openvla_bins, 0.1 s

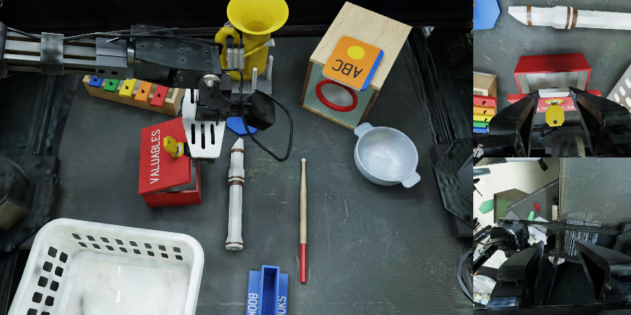R 345 183 460, 0 66 75, -4 -75 66, 41. L -74 -23 739, -14 44 89, 7 90 -44, 40. Camera 770, -1 -45 -89

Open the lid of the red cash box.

128 128 128 128 128 128 177 123 126 122 128 132 126 141
